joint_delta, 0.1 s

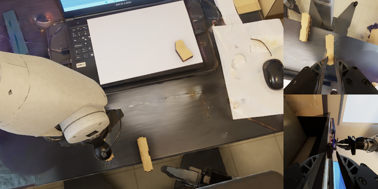R joints -123 -49 54 -87 -93 -9 -54, 149 -35 13, 51 86 0, 0 0 100, 40. L joints 148 78 -113 -125 -17 7 -24, 264 112 67, 1 0 -100, -26 97 0, 20. Camera 102 39 817, 31 -7 -95, -23 -97 0

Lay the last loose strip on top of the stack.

R500500500500500500500501 L508518481499496509496494
